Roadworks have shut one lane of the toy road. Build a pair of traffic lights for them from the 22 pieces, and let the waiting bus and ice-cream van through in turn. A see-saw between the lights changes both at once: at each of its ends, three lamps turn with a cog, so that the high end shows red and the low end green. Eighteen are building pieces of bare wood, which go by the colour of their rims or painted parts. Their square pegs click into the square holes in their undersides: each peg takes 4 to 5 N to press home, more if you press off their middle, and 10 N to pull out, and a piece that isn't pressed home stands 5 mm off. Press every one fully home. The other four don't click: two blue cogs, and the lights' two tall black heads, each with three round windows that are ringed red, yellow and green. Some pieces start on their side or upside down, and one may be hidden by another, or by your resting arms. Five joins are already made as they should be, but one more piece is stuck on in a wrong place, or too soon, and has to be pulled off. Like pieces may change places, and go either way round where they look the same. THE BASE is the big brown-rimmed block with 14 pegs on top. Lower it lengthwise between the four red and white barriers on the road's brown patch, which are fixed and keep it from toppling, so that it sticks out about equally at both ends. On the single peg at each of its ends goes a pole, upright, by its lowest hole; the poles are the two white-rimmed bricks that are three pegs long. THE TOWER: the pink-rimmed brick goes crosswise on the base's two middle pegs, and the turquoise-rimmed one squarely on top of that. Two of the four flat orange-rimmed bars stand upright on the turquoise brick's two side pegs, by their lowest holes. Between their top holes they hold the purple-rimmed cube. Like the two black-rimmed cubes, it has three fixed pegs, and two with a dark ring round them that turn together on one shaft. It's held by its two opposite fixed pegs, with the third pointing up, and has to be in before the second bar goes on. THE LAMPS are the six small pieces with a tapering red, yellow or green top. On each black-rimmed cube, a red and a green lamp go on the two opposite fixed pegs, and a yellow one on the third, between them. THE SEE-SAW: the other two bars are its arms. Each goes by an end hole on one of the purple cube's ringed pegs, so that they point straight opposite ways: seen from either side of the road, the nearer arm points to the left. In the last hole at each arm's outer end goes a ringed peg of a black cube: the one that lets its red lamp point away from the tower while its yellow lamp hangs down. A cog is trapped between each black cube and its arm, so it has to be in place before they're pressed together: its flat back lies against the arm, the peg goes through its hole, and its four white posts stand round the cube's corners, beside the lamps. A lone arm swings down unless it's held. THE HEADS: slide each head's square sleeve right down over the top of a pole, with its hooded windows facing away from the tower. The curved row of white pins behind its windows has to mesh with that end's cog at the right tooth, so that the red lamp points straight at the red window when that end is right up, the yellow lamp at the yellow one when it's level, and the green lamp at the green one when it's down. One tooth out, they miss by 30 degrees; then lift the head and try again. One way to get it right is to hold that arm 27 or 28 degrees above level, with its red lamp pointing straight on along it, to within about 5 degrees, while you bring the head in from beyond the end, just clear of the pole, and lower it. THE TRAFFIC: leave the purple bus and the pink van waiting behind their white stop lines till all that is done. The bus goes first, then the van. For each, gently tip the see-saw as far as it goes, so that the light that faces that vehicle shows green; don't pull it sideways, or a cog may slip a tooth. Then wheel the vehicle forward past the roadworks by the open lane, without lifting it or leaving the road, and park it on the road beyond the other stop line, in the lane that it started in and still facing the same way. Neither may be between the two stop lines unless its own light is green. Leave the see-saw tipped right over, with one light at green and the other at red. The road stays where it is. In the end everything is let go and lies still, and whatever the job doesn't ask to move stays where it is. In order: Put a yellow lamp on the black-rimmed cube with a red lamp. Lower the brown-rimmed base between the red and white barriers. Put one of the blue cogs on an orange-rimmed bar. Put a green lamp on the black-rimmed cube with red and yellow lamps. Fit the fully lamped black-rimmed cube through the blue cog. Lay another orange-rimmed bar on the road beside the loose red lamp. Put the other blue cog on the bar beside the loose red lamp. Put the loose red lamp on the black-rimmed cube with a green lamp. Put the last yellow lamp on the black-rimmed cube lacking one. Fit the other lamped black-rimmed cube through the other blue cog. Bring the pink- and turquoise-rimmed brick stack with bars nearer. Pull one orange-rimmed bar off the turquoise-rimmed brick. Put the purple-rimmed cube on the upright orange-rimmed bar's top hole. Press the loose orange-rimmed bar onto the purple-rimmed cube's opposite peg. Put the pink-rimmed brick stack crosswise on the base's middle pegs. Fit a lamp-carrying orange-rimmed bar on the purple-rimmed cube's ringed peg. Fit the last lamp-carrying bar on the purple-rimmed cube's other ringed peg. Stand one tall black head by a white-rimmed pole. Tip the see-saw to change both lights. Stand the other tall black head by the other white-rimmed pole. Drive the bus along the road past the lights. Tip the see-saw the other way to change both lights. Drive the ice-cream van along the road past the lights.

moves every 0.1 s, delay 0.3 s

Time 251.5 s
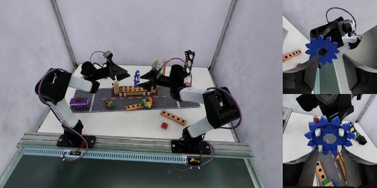C544 R496643425403493523524474593048 L483632432597476510485417446051

L484501536504484506500
L480501539505481507500
L477503540505480509500
R501501504498501499490 L470505544506477512500
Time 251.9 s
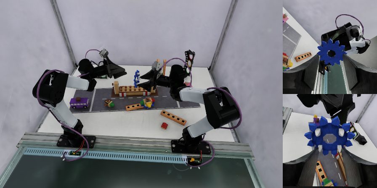C544 R496643425403493523524474593048 L479633438596480518494419442051

R501501507496503498490 L466505546506475513500
R502505515491507495490 L463508542506476515500
R503509523487510492490 L461511539505477517500
R505516527483513489490 L458513535504478519500
